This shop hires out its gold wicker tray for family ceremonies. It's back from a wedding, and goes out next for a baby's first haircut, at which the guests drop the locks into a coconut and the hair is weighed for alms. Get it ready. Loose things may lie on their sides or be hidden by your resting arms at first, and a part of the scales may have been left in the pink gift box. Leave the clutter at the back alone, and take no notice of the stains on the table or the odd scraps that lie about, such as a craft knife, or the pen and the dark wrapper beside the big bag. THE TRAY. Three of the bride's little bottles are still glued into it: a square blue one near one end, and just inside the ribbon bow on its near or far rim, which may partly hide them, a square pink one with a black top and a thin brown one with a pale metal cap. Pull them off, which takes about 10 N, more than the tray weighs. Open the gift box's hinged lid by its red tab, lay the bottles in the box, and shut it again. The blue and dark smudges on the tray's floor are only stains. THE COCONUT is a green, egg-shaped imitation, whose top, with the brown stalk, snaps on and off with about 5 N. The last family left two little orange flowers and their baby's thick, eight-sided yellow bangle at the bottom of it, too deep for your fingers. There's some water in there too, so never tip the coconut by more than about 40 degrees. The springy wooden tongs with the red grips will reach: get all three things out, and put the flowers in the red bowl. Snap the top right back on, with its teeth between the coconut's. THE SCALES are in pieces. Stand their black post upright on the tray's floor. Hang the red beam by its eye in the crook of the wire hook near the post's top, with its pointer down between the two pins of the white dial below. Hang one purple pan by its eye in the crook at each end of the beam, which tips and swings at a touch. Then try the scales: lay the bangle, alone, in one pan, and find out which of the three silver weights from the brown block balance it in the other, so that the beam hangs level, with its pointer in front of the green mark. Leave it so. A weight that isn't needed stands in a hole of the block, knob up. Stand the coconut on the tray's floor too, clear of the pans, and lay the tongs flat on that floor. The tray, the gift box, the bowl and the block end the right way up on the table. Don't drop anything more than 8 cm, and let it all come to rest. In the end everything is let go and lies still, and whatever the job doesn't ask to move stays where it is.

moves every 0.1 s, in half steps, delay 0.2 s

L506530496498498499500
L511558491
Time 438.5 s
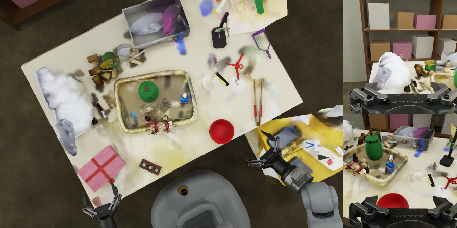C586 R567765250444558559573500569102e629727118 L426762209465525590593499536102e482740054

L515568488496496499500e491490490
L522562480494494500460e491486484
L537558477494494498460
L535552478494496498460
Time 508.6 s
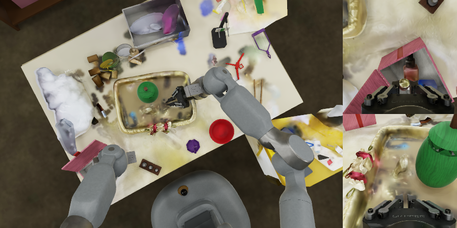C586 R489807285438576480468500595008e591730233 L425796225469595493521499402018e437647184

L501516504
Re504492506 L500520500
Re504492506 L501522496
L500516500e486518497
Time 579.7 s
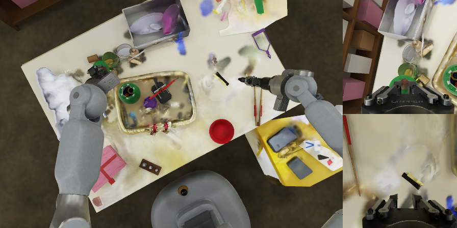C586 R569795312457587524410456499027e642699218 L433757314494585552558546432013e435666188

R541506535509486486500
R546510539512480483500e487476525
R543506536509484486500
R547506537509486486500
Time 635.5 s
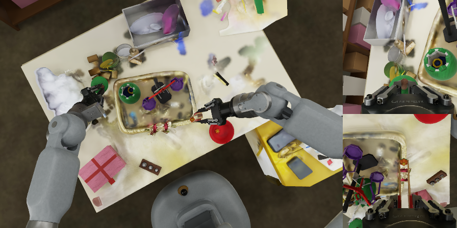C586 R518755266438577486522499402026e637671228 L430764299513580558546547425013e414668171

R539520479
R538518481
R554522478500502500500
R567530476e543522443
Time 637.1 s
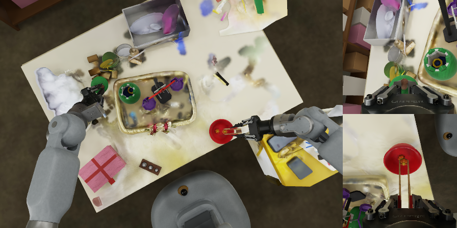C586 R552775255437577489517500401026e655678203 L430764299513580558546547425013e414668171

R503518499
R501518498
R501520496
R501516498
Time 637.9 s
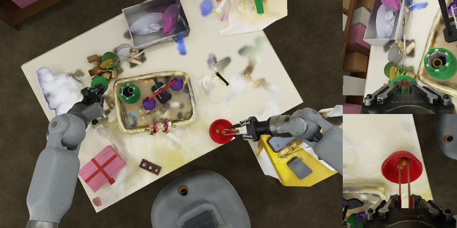C586 R552782255437577489517500401026e653677206 L430764299513580558546547425013e414668171

R501508498500500500504
hold
hold
hold
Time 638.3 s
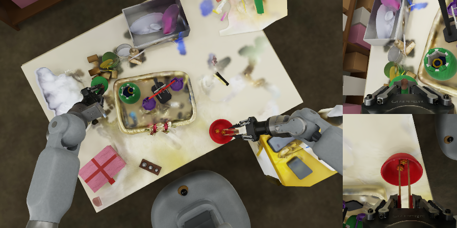C586 R553783255437577489517500401030e653677207 L430764299513580558546547425013e414668171

hold
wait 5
R500484500
R500470500
R498460506
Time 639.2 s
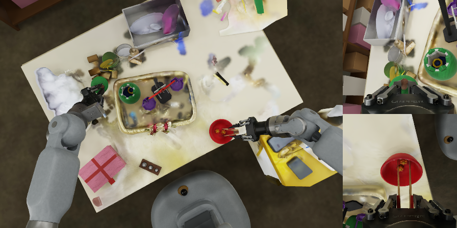C586 R553783254437577489517499401030e653677207 L430764299513580558546547425013e414668171

R498460506
R499460504
R499460504
R478440507501500503470
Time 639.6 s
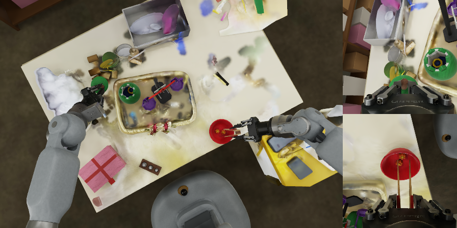C586 R553776254438577489517499401030e655678203 L430764299513580558546547425013e414668171

R461420510502502501470
R440432514504502501480
R432454513504502501482
R432466508502502501482
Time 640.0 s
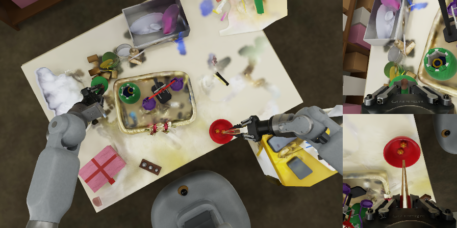C586 R546764256437577490515499401019e655678203 L430764299513580558546547425013e414668171

R456476506502500501482
R457478509500502500490
R444472515
R431464517503502499490
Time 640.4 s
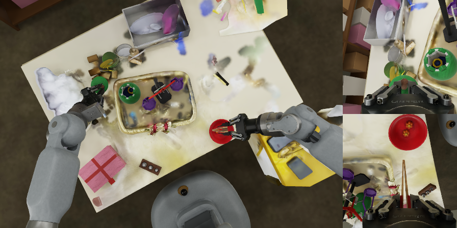C586 R536760257437577491512499401019e651676210 L430764299513580558546547425013e414668171

R458476513
R456476510502502501490e483506526
R445474517502506501490e473506535
R432468519
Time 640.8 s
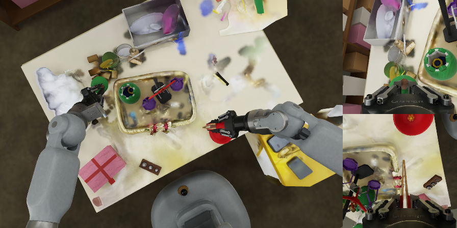C586 R525755260438578493510500401019e646675218 L430764299513580558546547425013e414668171

R458480511
R458478517503504499490
R448474522501508498490
R433466522
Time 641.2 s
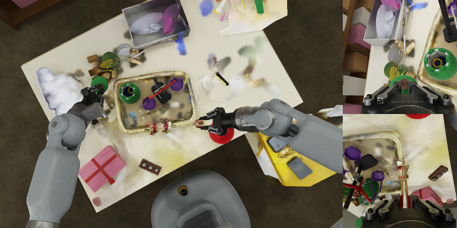C586 R515751263438578496507500400019e640675225 L430764299513580558546547425013e414668171

R458478517502502501490
R457478519502504501490
R447476524502508501490
R433470528502506501490
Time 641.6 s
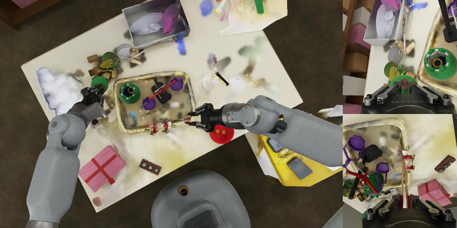C586 R506746266438578497505500400019e634674231 L430764299513580558546547425013e414668171

R458480517e463478528
R457482521503504499490e462472525
R448482529503508499490
R435478529503506499490
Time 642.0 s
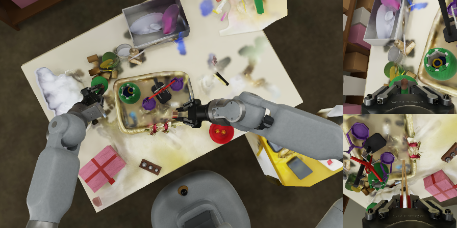C586 R494742270438578500500501400019e624671238 L430764299513580558546547425013e414668171

R459484520
R457488521500506500490e457470519
R445488530500510500490e444462523
R435486535503508499490
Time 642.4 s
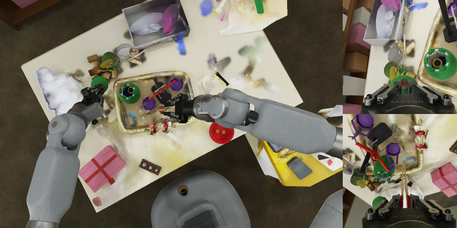C586 R483739274438579503496501400019e614667243 L430764299513580558546547425013e414668171

R461490522
R460498524503506499490
R447502533503510499490e436470514
R432502532500510500490e421462515
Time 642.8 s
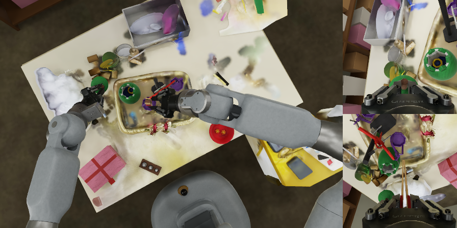C586 R474738280439579507491502400019e603663247 L430764299513580558546547425013e414668171

R463500528503506499490
R465512528503508499490
R453524533503512499490
R444528527501512498490e428486507
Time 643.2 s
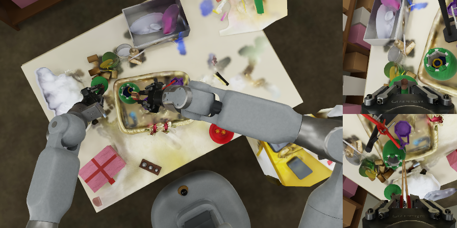C586 R463739285440579512485503401019e591659250 L430764299513580558546547425013e414668171

R463514521500508500490e445474500
R481518523503506499490
R484524522503508499490
R483528511501506498490
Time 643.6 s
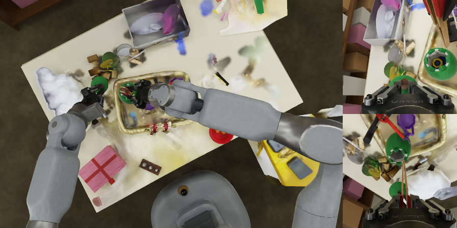C586 R455744290441579516479504402019e581658251 L430764299513580558546547425013e414668171

R485522507500504500490e469490498
R488516511500504500490e472482497
R494512513503504499490
R492506510
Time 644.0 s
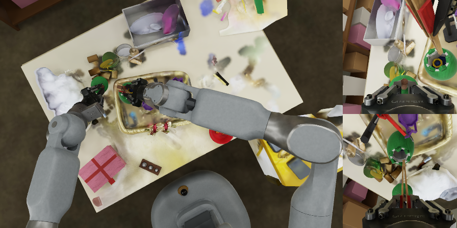C586 R452749291442580518475504403019e576658251 L430764299513580558546547425013e414668171

R494508506500502500490
R494508506e480488497
R494508506500504500490e480486495
R496506507
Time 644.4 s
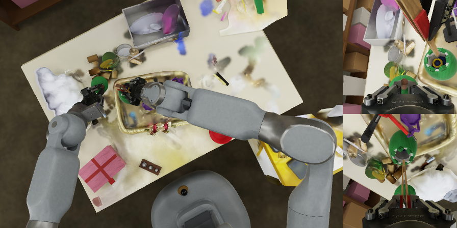C586 R450751292442579519473504404019e573658251 L430764299513580558546547425013e414668171

R496502505
hold
hold
hold
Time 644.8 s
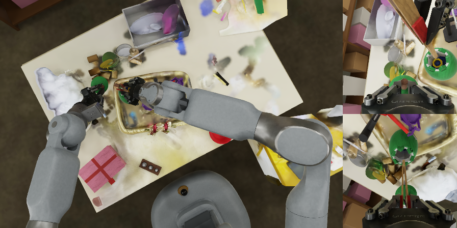C586 R449752293443580520472504404019e571657251 L430764299513580558546547425013e414668171

hold
R499528502
R499558502
R504578501
R503572503
R503544503
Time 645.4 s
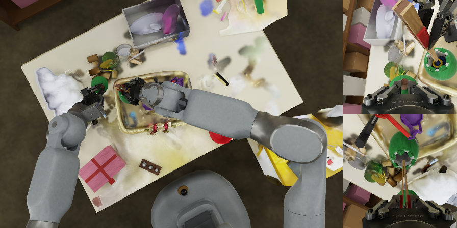C586 R449761293443579520472504404019e569661252 L430764299513580558546547425013e414668171

R502526501500500500514
R499518504501500503511
R499524502500500500509
R502526501
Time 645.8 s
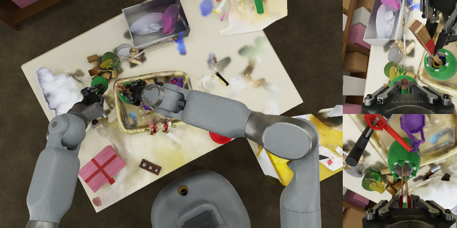C586 R449768294442579520472504404028e567666252 L430764299513580558546547425013e414668171

R499524502
R501526503
R501524503
R501518503
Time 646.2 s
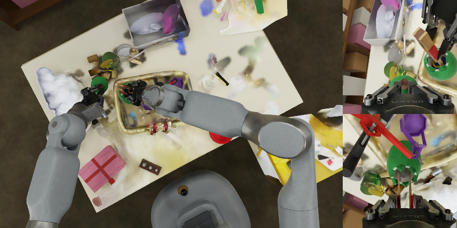C586 R449773294442579520472504404030e566668252 L430764299513580558546547425013e414668171

R501514503
R500508500
R500508500
R499510502e504514501
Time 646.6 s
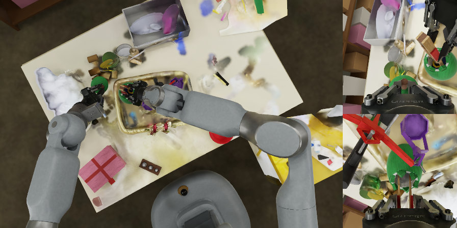C586 R449777294443579520472504404030e565671252 L430764299513580558546547425013e414668171

R501512503e504518501
R500510500
R499504502499500502470
R499500502500500500470
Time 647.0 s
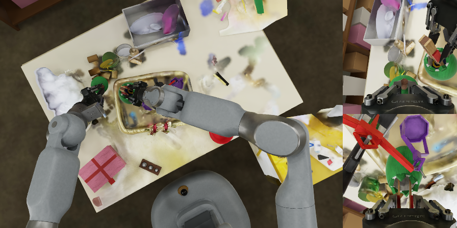C586 R449779294443579520473504404030e565673253 L430764299513580558546547425013e414668171

R501498503500500500480
R499498502500500500480
R499498502500500500480
R499496502
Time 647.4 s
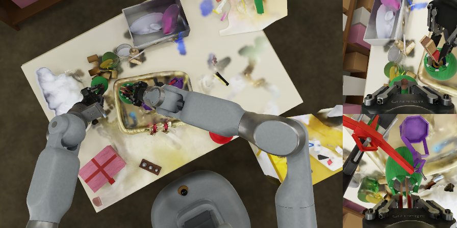C586 R449779295442579520473504404021e566673253 L430764299513580558546547425013e414668171

R499498502
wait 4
R499478502490500503490
R499460504482500504490
R501446517479502506490
R501446517477502507490
R501448515486502504490
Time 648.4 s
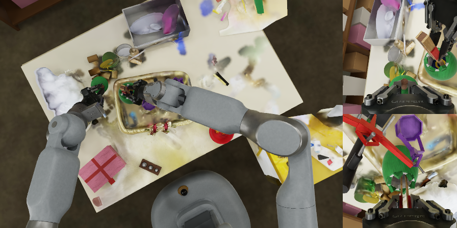C586 R449774294441580509474492404021e566671253 L430764299513580558546547425013e414668171

R501446515
R497444503
R496446499
R498448499
